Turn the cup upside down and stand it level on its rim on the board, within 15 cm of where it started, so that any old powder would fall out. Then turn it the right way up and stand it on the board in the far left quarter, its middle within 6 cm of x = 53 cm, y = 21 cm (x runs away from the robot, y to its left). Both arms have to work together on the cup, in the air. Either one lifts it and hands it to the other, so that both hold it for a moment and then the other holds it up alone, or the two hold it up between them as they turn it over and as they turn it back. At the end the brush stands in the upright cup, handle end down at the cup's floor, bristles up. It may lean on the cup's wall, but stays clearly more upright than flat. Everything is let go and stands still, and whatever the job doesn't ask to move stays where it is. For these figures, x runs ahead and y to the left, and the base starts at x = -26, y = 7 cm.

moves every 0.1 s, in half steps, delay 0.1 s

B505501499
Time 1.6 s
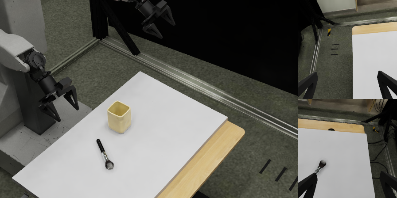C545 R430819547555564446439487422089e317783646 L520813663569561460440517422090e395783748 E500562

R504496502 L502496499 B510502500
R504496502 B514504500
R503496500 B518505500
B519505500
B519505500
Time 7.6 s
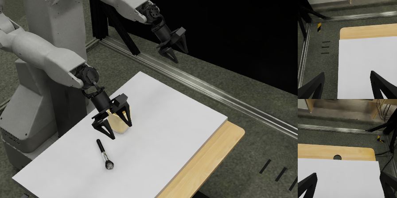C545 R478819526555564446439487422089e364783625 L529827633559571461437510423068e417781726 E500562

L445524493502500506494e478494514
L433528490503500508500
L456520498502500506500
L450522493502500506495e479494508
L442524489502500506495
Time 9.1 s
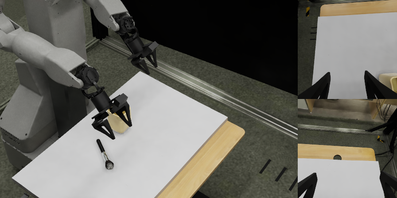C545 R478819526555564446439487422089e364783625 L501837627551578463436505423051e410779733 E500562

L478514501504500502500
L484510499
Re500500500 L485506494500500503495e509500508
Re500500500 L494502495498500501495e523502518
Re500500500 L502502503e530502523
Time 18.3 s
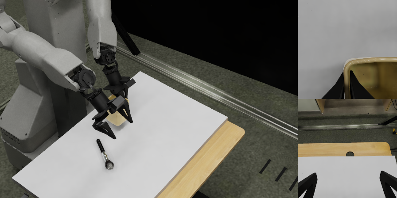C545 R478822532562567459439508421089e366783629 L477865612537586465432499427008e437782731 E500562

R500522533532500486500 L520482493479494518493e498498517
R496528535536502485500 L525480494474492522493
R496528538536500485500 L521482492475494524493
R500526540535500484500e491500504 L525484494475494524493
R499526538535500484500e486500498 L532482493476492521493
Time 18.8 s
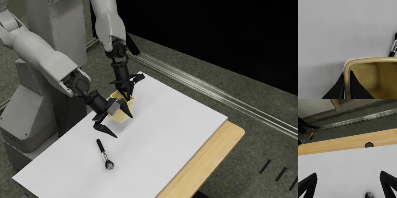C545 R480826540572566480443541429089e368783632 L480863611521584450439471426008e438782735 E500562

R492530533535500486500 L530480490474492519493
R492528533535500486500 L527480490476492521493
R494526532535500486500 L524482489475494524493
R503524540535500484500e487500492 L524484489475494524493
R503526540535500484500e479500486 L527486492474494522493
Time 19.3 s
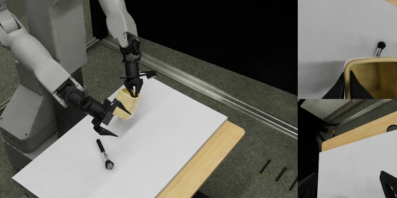C545 R480831549582558500451569447089e367783632 L486861611507575435452445431008e441781738 E500562

R494528535533498488500 L528482491474492522493
R486530525533500488500 L528482491475492524493
R496524531536500485500e484498485 L530480490474494522493
R501524534536500485500e479498478 L530478487474494522493
R496526531532498486500 L532478486474494522493
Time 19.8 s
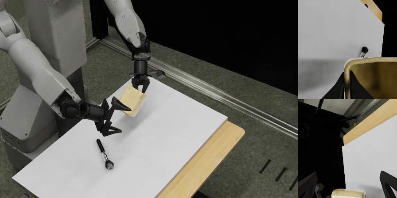C545 R481836559589542517463588472089e365783630 L492860612497561421470424442008e443781738 E500562

R488526524532500486500 L532476483474492522493
R494524529535500486500 L532476483474492522493
R501522534536500485500e481498472 L530474483472494523493
R501522534534500485500e478496464 L528474481474494525493
R509520538526500488500 L532474483474492522493
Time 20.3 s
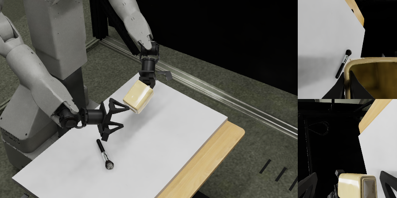C545 R479842569593523527476597502089e363783627 L498858612491544410491410457008e446781735 E500562

R523516548523500490500 L531472482474492519493
R527508542517500492500 L522476483481496514493
R536500548511500494500e497500492 L521478484482496513493
R533498545505500496500e486498485 L522474483481496514493
R521504532500498500500 L524474485481494514493e529496488
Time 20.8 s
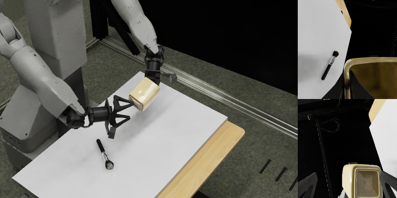C545 R486844583594513531482597515089e363783625 L502856611489529405506405470008e449781732 E500562

R510502507 L521476484484496509493e529496496
R515498514e490498483 L520476487488498504493
R518498517e484496475 L524480492491496504493
R512500516 L520478490489496506493
R506498498 L517480490491498504493
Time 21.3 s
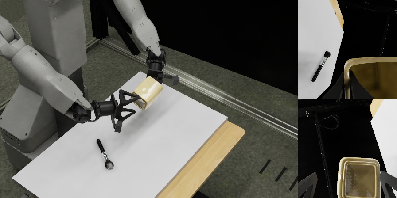C545 R489845587594513530481597515089e360782623 L504855611490522403513404477008e453781730 E500562

R510496503 L514480489492498503493e524496502
R513498508e488496471 L515476486490498503493e525494504
R512498509e485494464 L516476488491498502493
R506500505 L525480494493496500493
R501500484 L518480491493496500493
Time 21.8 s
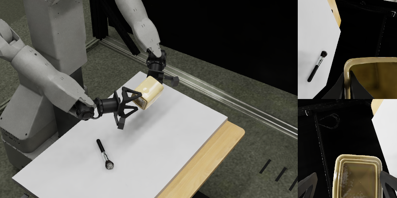C545 R491845590594513530481597515089e359782620 L504855610490519402516403480008e455781730 E500562

R502498493 L513482490494498502493
R502498496 L510482490
R503498498 L511482492
R503498498 L513480490
R503498498 L511484492
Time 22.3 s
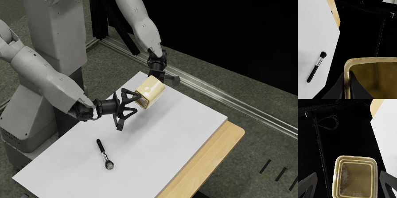C545 R491844589594514530481597514089e359782619 L505854610490518402517403481008e456781730 E500562

L505488494
L503494498
hold
hold
hold
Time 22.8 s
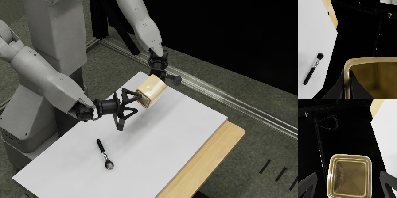C545 R491844589594514530481597514089e359782620 L506853609490516402516403482008e456781730 E500562

R506502511505502504500
R511504524510502510500
R519500538510500510500
R524496549509498506500e500500503
R510502537505498504500e490498483
R506504525
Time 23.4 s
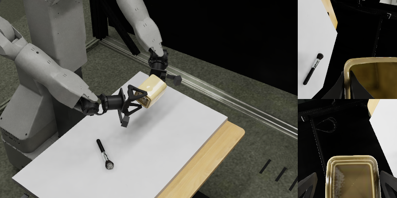C545 R496845598593518531475594521089e361782622 L507853609491516402517403483008e456781730 E500562

R508500507 L496502498
R515498514 L496502498
R511498514e499498486
R512498516e500498483
R508500514
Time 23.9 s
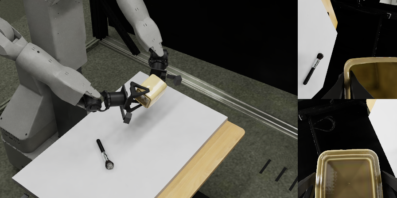C545 R499845601593518531475594521089e360782621 L506853609490516402516403482008e456781730 E500562

R506500501
R508500507
R510500513
R507500510e499498486
R504500509500500500494e499498486
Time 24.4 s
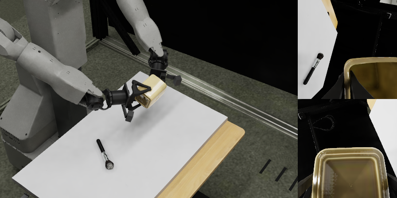C545 R501845602594518529475595521089e361782620 L506853609490516402516403482008e456781730 E500562

R501500504500498500494
R496502491499500498488
R498500494499500498488
R499500498500500500488
R499498498500500500494
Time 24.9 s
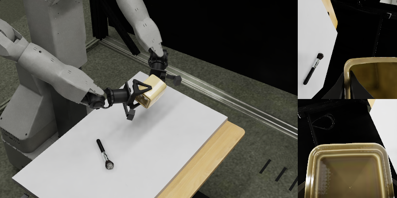C545 R501845603594518530475595521079e361782618 L506853609490516402516403482008e456781730 E500562

R499500498500500500494
R499500498500500500494
R499500498500500500504
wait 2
L501500502500500500529
L500500500500500500529
L501502502502500499523
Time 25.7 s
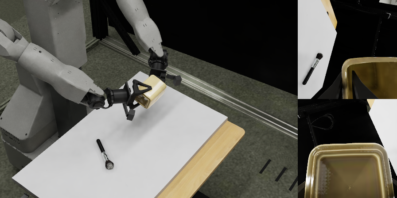C545 R500847602593520531473594519079e361782618 L506852609490515402517403484032e456781730 E500562

R504490502 L500506503503500498505
R507490502 L500504503
R504492502 L497504502
R504492502 L498504501
R486496481 L509504516
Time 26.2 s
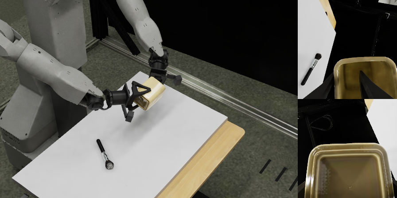C545 R500846602593520530473594520079e359782617 L507851609490515402517403484036e457780730 E500562

R468498457497500500500 L520504530
R461508464484494505500 L534502549
R459520476468490511500 L548502564
R467524500464488512500 L545504561
R474522512467488512500 L537506552e537484532
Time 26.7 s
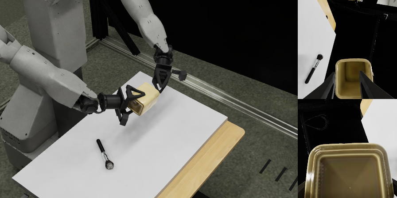C545 R492848594591529530469595501079e354780612 L515851618491515402516403484036e460779734 E500562

R477520520467486512500 L517504530e531488524
R477520512464486512500 L507502512
R478520507464488512500 L511496502
R475522504464490512500 L502498496
R477520502464490512500
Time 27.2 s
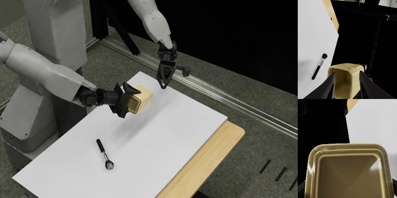C545 R488853600583547529461587469079e349778608 L517852623490516402516403482036e464777738 E500562

R476520505464488512500 Le518494507
R476520508464488512500 Le520492507
R476520505464488512500 L504498502
R476520505464490512500 L512498506
R478520504464490512500 L498504504
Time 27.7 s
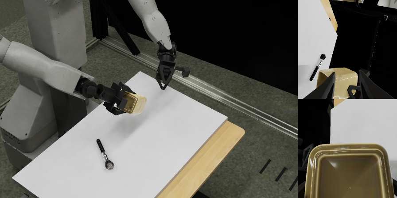C545 R482859602574564521458568440079e344776605 L518852622491515402516403483036e466777739 E500562

R478518504463488510500 L492502499
R478516501464488509500 Le518492507
R480516500463490510500 Le519492506
R483516498463490510500e497500502 L506498501
R486514498462490509500 L511496502
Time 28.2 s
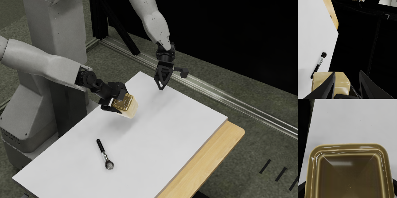C545 R475864605565575508461542418079e342775603 L516852622490516402517403483036e467776740 E500562

R483514498463490510500
R480518507463488510500 L494502499
R482516506463488510500 L494502499
R485526494463490510500 Le515494504
R488534491466492508500 Le518492504
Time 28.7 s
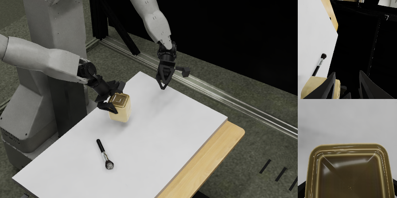C545 R469870608558581491469512406079e342776604 L516852622491515402517403483036e468776740 E500562

R496522488478496504500 L507498502
R503520490490500500500 L506498501
R509522488493502498500
R506526485493502498500 L494502499
R506520491 L496502501
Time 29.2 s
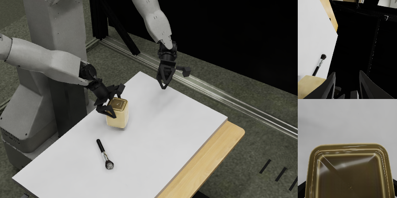C545 R468877606556581485470503405079e345776605 L516852622490516402516403483036e470775741 E500562

R506514491
R506512491 Le515494504
R507508492 Le515494504
R506508491 L506498501
R506510491 L506498501
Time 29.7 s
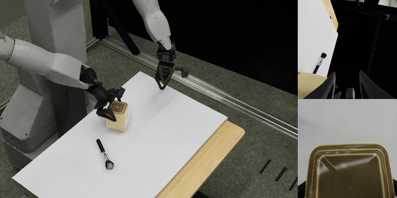C545 R468880606556581485470503405079e346777606 L517852622491515402516403483036e471774741 E500562

R506510491 L494502499
R506506491 L493504500
R506498491
R506498491
R504498492
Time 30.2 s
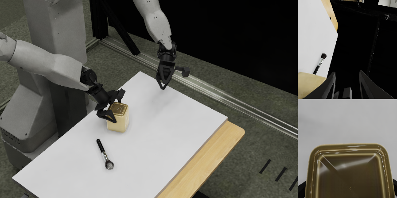C545 R468882606556581485470503405079e347778606 L516852622490516402516403483036e472774741 E500562

R504498492
R504498492
R504498492
R502498493
R502498496
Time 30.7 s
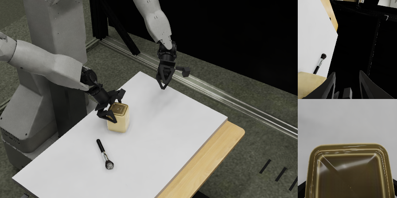C545 R469882606557581484470502404079e348778606 L516852622490516402516403483036e472774741 E500562

hold
hold
hold
R500500500498500501514
R500500500498500501512
R498500501501500502509
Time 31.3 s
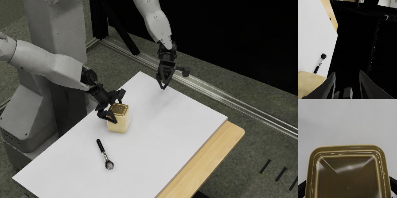C545 R470881605557580483470501405089e348778606 L516852622490516402516403483036e472774741 E500562

R494504502
R491506502
R493506500
R494504499
R496502501
R497502502
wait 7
R500500500500500500494
R500500500500500500494
R500498500500500500488
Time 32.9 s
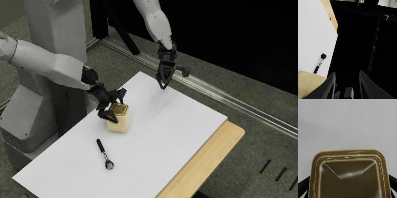C545 R470881605557580483470501405083e348778606 L516852622490516402516403483036e472774741 E500562

R500500500500500500488
R500500500500500500488
R500500500500500500494
R500500500500500500494
R502472499500500500494
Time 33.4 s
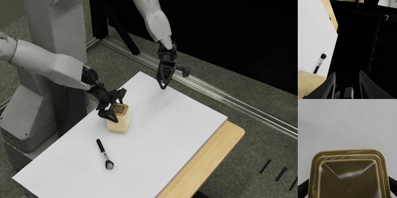C545 R470881605557580483470501405079e347777606 L516852622490516402516403483036e472774741 E500562

R500444500500500500504
R512422496510502493500
R519420488520506487500
R519446486528510487500
R525464484529510486500
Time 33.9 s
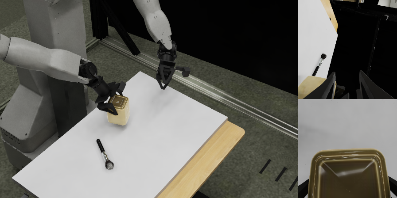C545 R471868606559580492467515407079e343776604 L516852622490516402516403483036e472774741 E500562

R523476488531510484500
R524474492532510483500
R524474489534512485500e500504513
R523478488532512486500e502506516
R526478495534510485500
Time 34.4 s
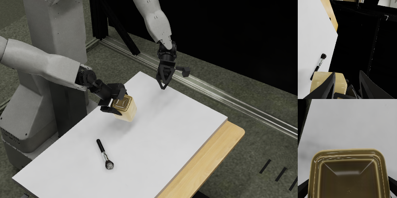C545 R477863601568573508461545419079e342775603 L516852622490516402516403483036e472774741 E500562

R527476500535510484500
R528474497534510485500
R527474490532510486500
R527474492534510485500
R531470492535512484500
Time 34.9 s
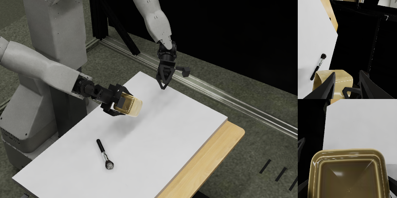C545 R481859600576561522461571441079e344777606 L516852622490516402516403483036e472774741 E500562

R531468492535510484500
R532468493535510484500
R534468489534510485500e527510522
R536466488532512483500
R537464490536512481500
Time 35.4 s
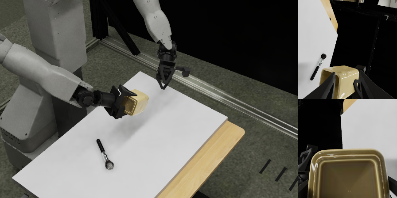C545 R486854597585544529464588469079e348778609 L516852622490516402516403483036e472774741 E500562

R534466495536510481500
R533468490535510484500
R534464485534512482500
R536460488534512482500
R538462491534512482500
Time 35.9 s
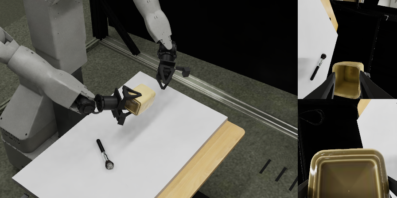C545 R491849595592525531473596501079e354780614 L516852622490516402516403483036e472774741 E500562

R535470504522508486500
R532476513511504492500
R526478515505500494500
R524482512505500494500
R522482506504502495500
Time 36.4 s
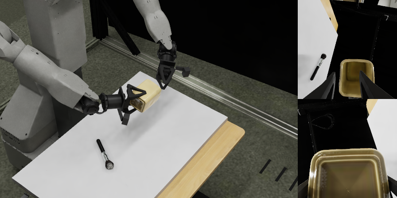C545 R496847598594518530477597512079e359782617 L516852622490516402516403483036e472774741 E500562

R523480508502502493500e508500491
R522480509504502492500e507500490
R521478504502500493500
R515480494502502493500
R512480493501502494500
